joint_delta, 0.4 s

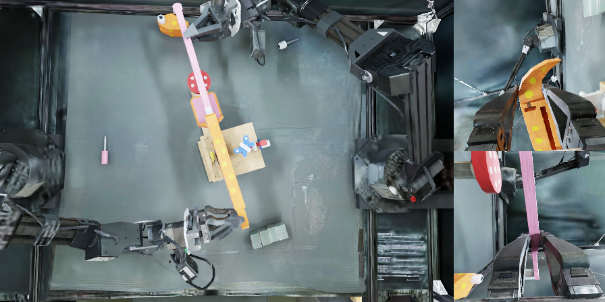R joints -51 47 -21 -86 -85 -28, 289 54 178, -55 84 1, 0 -1 100, 13. L joints -23 19 33 141 58 -56, -92 -54 179, 15 -99 -1, 20 4 -98, 32. Camera 10 10 846, 5 -6 -100, 1 -100 6

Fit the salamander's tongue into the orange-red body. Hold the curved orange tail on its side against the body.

R494512493497506505487 L500500500501500500468
